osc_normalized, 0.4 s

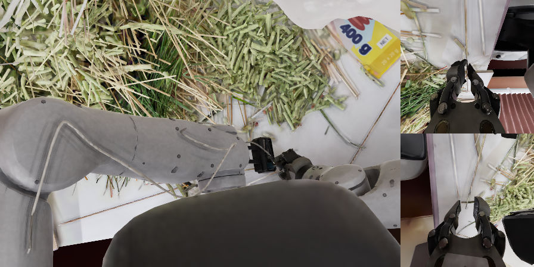R 252 -172 48, 35 25 -90, 88 25 41, 29. L 255 -27 49, -2 1 -100, -100 0 2, 1. Camera 185 10 1033, 16 -2 -99, -15 -99 0

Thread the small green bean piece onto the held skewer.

[-0.001, 0.058, 0.002, 0.000, 0.000, 0.000, 0.70, 0.000, 0.000, 0.000, 0.000, 0.000, 0.000, 1.00]
